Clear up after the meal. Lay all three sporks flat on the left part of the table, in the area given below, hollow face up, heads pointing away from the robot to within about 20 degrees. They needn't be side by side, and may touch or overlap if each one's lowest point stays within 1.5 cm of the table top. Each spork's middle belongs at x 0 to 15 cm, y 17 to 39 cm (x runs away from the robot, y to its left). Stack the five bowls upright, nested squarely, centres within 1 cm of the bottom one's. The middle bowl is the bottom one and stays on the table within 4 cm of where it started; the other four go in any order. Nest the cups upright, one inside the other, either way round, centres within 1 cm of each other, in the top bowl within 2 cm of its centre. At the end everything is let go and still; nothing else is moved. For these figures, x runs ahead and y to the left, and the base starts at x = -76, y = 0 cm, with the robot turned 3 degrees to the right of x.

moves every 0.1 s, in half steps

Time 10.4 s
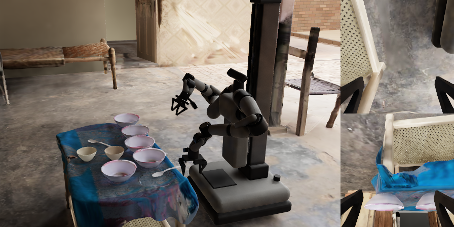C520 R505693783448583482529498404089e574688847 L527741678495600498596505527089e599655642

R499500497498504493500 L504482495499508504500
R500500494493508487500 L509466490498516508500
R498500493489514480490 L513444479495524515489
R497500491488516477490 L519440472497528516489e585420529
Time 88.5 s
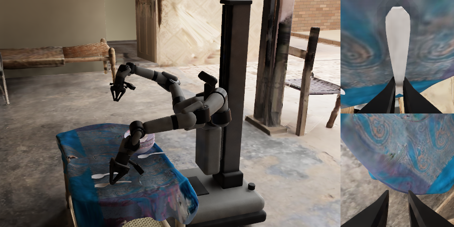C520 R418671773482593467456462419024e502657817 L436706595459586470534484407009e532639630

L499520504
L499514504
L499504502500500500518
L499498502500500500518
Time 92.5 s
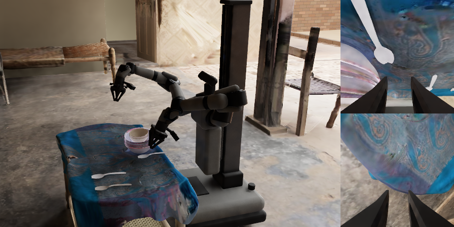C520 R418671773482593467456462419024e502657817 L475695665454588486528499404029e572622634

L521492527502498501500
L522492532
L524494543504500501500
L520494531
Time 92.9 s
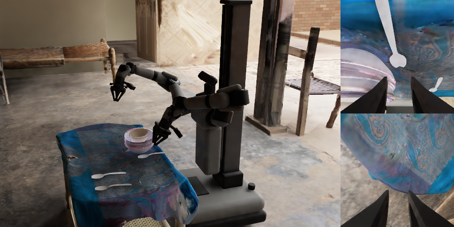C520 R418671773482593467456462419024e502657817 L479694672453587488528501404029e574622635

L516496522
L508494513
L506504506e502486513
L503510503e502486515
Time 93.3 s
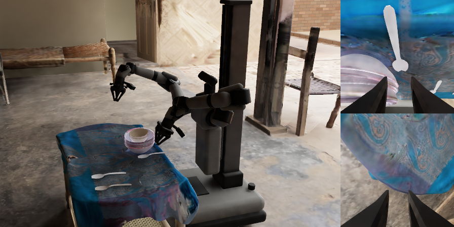C520 R418671773482593467456462419024e502657817 L482696674454588487529501404029e576621636

L498504506
L496502507
L500506506
L502510507
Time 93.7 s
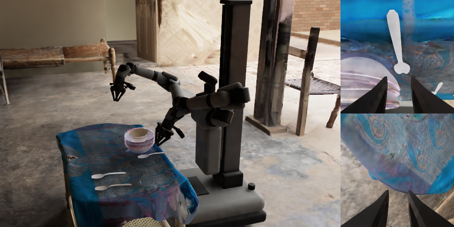C520 R418671773482593467456462419024e502657817 L482697675453587487530501405029e575620637

L502508507e498488512
L501504504e501486517
L496494501
L492492498
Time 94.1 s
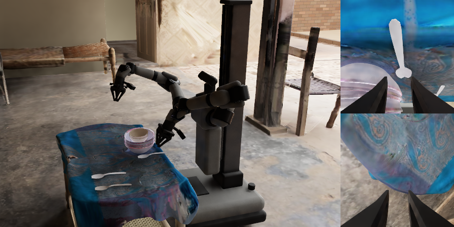C520 R418671773482593467456462419024e502657817 L483699676454588487529501404029e575619639

L496496499
L496496499
hold
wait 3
L500516500
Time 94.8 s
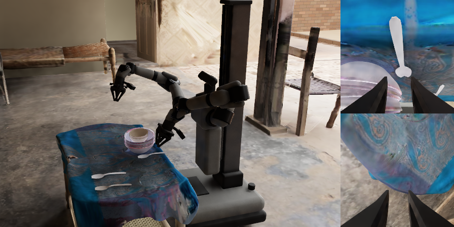C520 R418671773482593467456462419024e502657817 L482699676453587487530502405029e574619639

L501532498502500501500
L504534499
L506528502
L505524506
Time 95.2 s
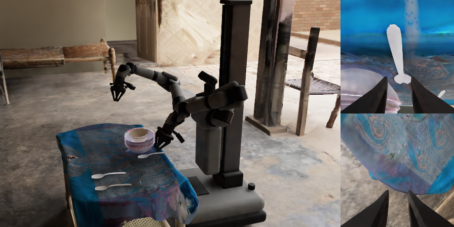C520 R418671773482593467456462419024e502657817 L482704675452587487530503405029e572619638

L505524504e487490508
L505520504e486488510
L498504499
L496502499
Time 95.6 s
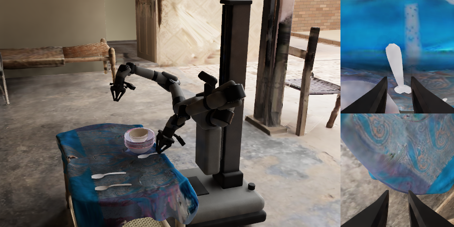C520 R418671773482593467456462419024e502657817 L483708676453588488530502405029e570618639

L500508500
L500510500
L502512501
L502512501
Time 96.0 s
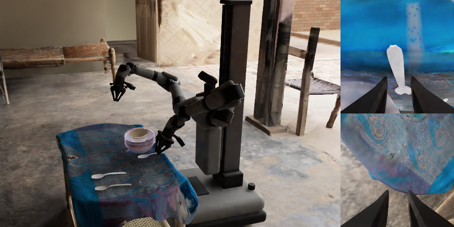C520 R418671773482593467456462419024e502657817 L482709676453587488530503405029e569618639

L502508501500502500470
L502504501500502500470
L502502501501502498485
L503504499501500498490
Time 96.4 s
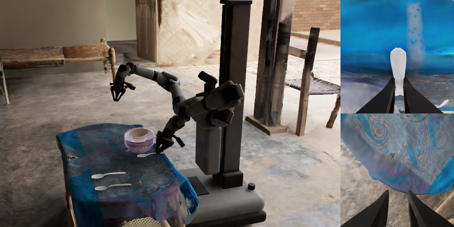C520 R418671773482593467456462419024e502657817 L482709676452587488529503404010e569618639

L504504499499500497490
L504502499499500497490
L504502501
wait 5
L506498487
L510496474
L514490462
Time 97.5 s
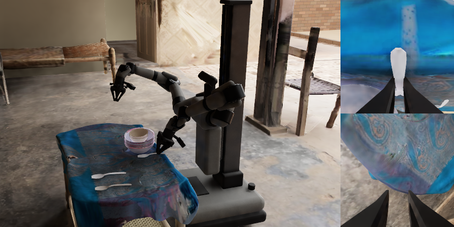C520 R418671773482593467456462419024e502657817 L484709674453588489528502404010e570618639

L514486456
L496462459
L480442464
L457446455500498506491
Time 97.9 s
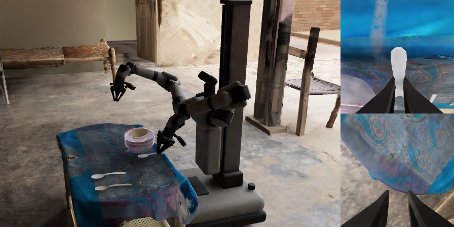C520 R418671773482593467456462419024e502657817 L484705667455589487528501404010e576619639

L454470446
L455484442
L456488446502498501491
L451486447
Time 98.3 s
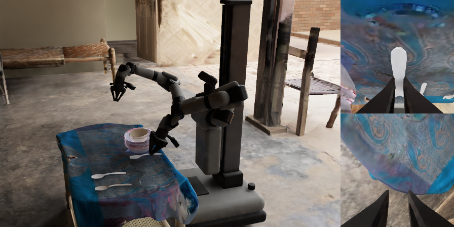C520 R418671773482593467456462419024e502657817 L474700654454588487531502405010e572619638

L452488445
L456490446
L454490446499498502490
L454492446
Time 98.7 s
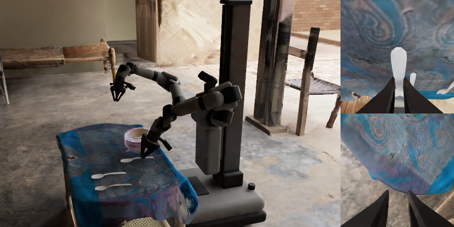C520 R418671773482593467456462419024e502657817 L466699643454588486532502405010e566619637

L453496448
L454498446
L454498446
L456502446500498500491
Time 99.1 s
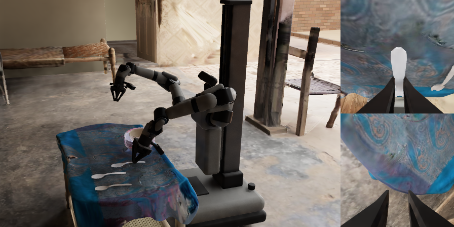C520 R418671773482593467456462419024e502657817 L456699630454588486533502406010e556621635

L453504448
L455506448e456524486
L455508448502498501490e455526488
L457512445
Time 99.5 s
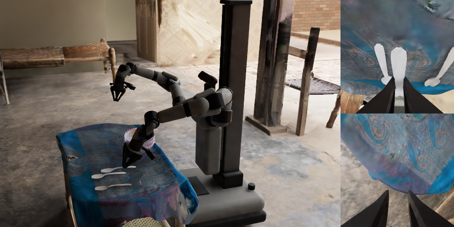C520 R418671773482593467456462419024e502657817 L446701619454588485534502406010e546626634

L460512448
L464508462
L466504468
L481512481
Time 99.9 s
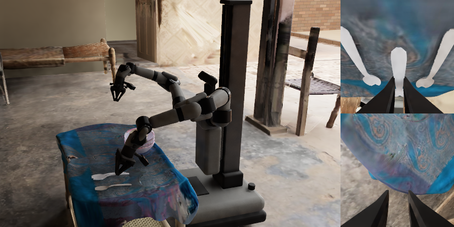C520 R418671773482593467456462419024e502657817 L440703610455588485535502406010e538630633

L493522496
L497522503
L496520501
L496512499
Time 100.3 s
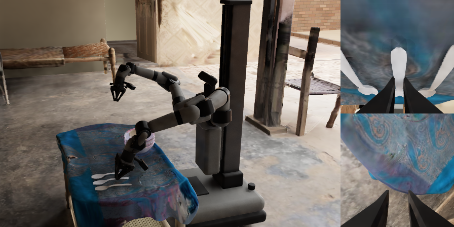C520 R418671773482593467456462419024e502657817 L440709610455588485535502406010e536633633

L496508501
L497502501499500504517
L499500502499500502517
L500498500500500500513
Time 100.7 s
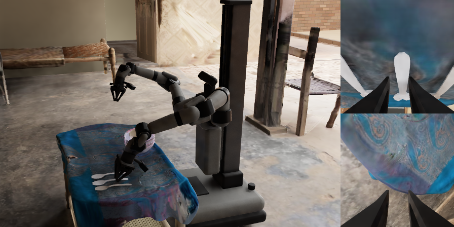C520 R418671773482593467456462419024e502657817 L439710611455588486534502406025e536633633

L497492497
L497490495
L499492497
L499492497
L499494497
L499496497
L498482499
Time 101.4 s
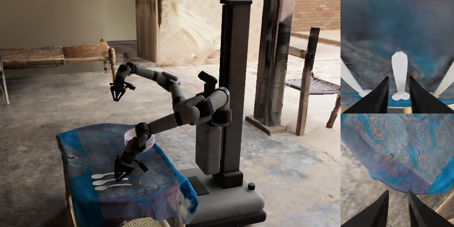C520 R418671773482593467456462419024e502657817 L439710610455588486534502406025e536633633

L499468497
L498440499
L497418501
L496408501
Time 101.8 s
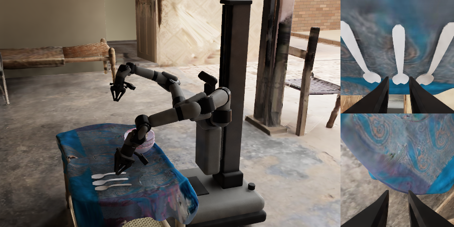C520 R418671773482593467456462419024e502657817 L440699610455588486534502406025e537629634

L497408501
L497430501
L496448505
L499476504
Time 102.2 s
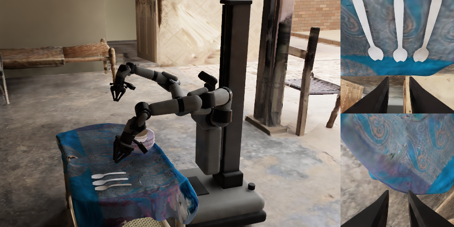C520 R418671773482593467456462419024e502657817 L439686610454588485534502406025e538625637

L501492503
hold
hold
hold
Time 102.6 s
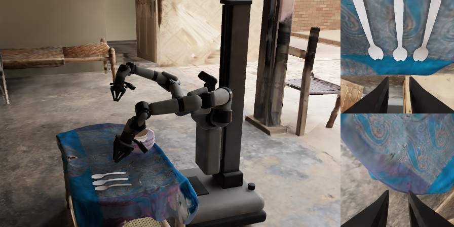C520 R418671773482593467456462419024e502657817 L439686610454588485535502406025e538625637

hold
hold
hold
hold
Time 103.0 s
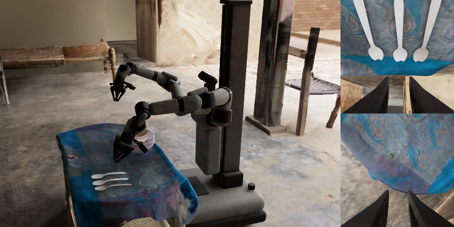C520 R418671773482593467456462419024e502657817 L440686610454588485535502406025e538625637

hold
hold
hold
hold
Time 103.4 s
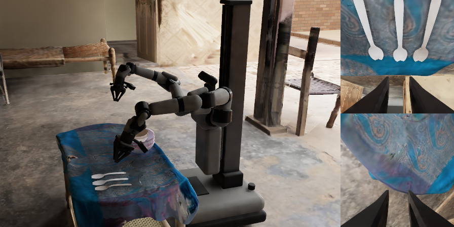C520 R418671773482593467456462419024e502657817 L440686610454588485535502406025e538625637

done
